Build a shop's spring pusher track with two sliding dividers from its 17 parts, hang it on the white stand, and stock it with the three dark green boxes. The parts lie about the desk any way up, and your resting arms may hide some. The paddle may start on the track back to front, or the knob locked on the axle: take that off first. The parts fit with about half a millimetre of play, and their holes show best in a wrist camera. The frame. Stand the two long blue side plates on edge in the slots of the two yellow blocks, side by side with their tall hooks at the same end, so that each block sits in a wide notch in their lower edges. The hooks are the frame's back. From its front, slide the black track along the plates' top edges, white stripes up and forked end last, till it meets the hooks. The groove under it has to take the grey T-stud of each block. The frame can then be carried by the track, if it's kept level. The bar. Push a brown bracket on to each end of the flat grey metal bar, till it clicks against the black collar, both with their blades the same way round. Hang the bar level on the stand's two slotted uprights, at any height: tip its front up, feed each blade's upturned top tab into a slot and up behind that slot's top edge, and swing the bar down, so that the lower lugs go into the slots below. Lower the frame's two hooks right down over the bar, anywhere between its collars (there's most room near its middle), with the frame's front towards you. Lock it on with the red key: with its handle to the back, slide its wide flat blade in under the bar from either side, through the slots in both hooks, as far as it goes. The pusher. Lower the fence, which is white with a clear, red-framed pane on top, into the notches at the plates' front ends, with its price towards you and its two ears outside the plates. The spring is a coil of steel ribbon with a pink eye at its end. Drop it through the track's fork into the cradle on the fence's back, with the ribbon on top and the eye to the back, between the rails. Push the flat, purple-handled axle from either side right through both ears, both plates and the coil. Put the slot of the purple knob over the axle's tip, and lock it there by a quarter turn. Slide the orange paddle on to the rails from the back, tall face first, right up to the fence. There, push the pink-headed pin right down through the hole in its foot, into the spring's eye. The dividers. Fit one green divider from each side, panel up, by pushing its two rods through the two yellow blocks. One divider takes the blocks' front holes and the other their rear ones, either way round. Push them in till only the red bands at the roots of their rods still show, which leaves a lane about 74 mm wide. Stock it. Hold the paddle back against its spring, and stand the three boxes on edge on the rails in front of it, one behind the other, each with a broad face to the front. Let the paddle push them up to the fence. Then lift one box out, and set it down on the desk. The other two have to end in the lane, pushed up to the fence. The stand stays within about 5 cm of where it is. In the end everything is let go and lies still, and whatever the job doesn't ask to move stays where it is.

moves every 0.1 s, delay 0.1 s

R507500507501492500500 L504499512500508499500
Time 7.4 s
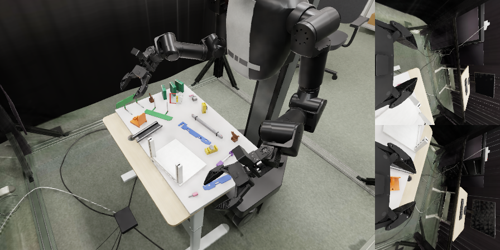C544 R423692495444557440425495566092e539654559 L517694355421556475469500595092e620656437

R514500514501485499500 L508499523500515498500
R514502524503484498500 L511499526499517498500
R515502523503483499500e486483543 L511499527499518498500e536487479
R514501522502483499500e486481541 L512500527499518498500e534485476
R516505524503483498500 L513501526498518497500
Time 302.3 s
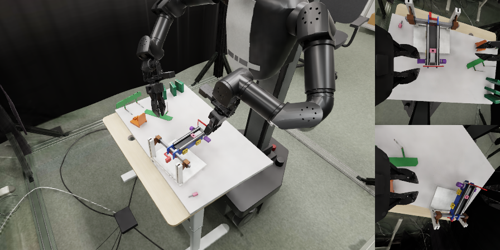C544 R464719489516588455448469420026e485611579 L528709447480596519572502569032e594630389

R476496504509503503500 L498501495
R477496503509502504500 L499501497
R470500510514503504500 L499501497e496490493
R477498504509502503500 L499500497e494487491
R477499506509503503500 L498501493
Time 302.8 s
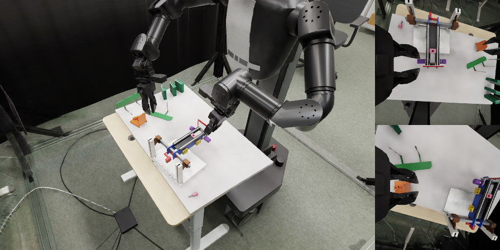C544 R452718493509596472446481418026e482611574 L528709447480596519572501569032e592627388

R476501510512503504500 L499501495
R476498505510503504500 L499501497
R487499503505502502500 L499501497e496489493
R489500504505501502500 L499501497e494487492
R488501506506501502500 L498501493
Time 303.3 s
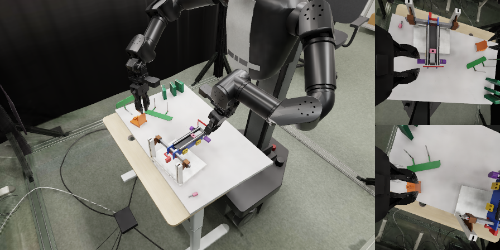C544 R442719497503599488443492418026e479612568 L528709447480596519572502569032e590624386

R488499503505502502500 L499501495
R489499504505502501500 L499500497
R492500503504501501500 L499500497e496490495
R492500502503501501500e500505495 L499500497e495488494
R493500503503501501500 L498501493
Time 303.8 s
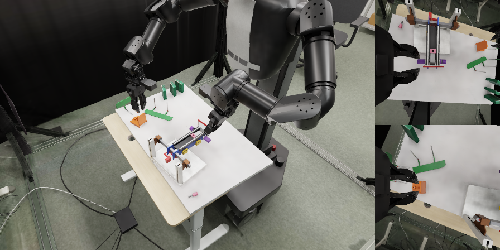C544 R438719498501600495441497419026e478612565 L528709447480596519572501569032e589621384

R493500502503501501500 L499502495
R494500502503501501500 L499501497
R496499501 L499501497
L499501497e499494497
L499501497e499494497
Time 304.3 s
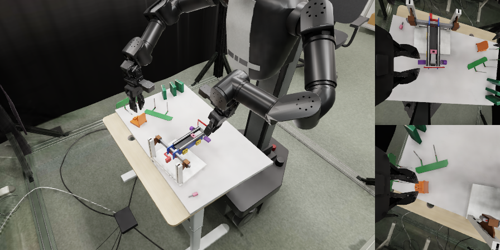C544 R435719499500600499441499420026e478614562 L528709447480596519572501569032e588620383

L498501495
L498500496
L499500497
L499500497
L498500497
L499500497
L499500497
L498500497
L498500498
L499500498
L499500498
L498500498
R500510500 L498500498
R500520501 L499500498
R503523501 L499500498
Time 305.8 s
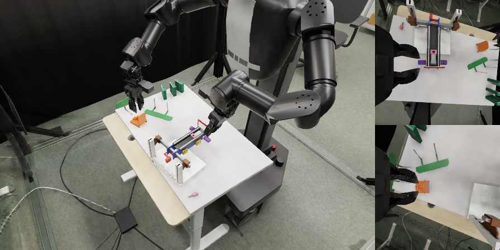C544 R434721499499600499440499420026e478614562 L528709446480596519572502569032e587618383

R503521501 L499500498
R502518500 L499500497
R502517500 L498500497
R502517500 L499500498
R502517499
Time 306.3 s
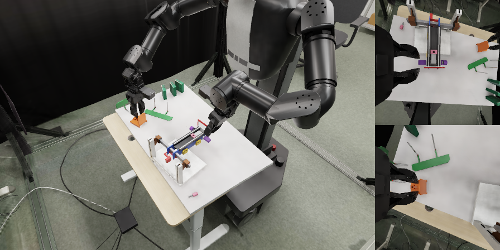C544 R435731499499600499440499420026e479618557 L528709446480596518572502569032e587618383

R502510500500499500474 L499500498
R502504500500499500474 L499500498
R501501500500499499483 L499500498
R502501499500500499493 L499500498
R501501499500500500493 L499500498
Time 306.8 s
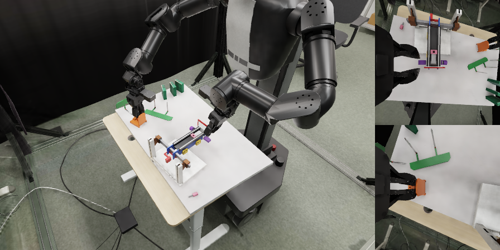C544 R435733499499600500441499419008e480620556 L528709446480596518572502569032e587618383

R501501499500500500493
R502495499
R502489499
R500480499
R498473498
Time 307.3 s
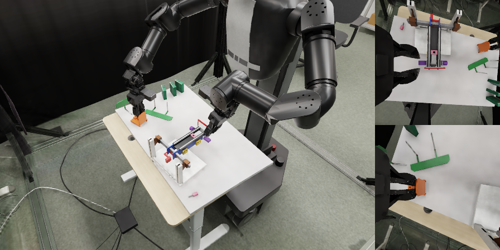C544 R436729500500600501441501419008e479618557 L528709446480596518572502569032e588618383

R498482497
R499494497
hold
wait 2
R505487493500496500493 L494496493500499505500
R509474486500492500493 L488492486499498509500
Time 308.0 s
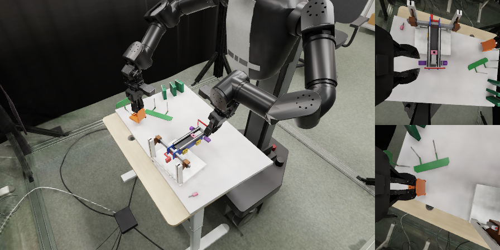C544 R436724499500600500442500419008e479616560 L527709445478596518572503569032e588618382

R508467481499491501493 L490491483498498510500
R505478487499494501493 L494493490499499507500
R505478488499494500493 L497497493499499507500
R508472487500492500493 L495499493499499510500
R508467481499490501493 L498501493499498510500
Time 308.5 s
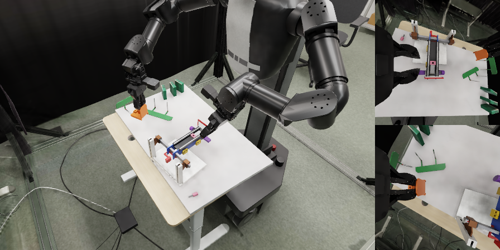C544 R441712493500600500453500412008e477611562 L520705439461591515568517571032e597615379

R505477486499493501493 L502502496499498505500
R506480486499492501493 L501501497499499506500
R510477482500489500493 L496500495499498510500
R512473477500488500493 L500503494499498510500
R515478472499486501493 L500503494498498511500
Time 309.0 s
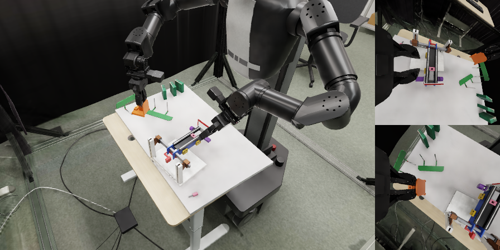C544 R446698484500600500470500405008e475608560 L517704435443582511560532573032e606615378

R517484470499483501493 L498503492498497513500
R514491478499487501493e499505487 L501504496499498509500
R513496478500487501493e500507485 L502506493499498509500
R518499474500484500493 L496502491498497514500
R514499478499489500493 L502506492499497508500
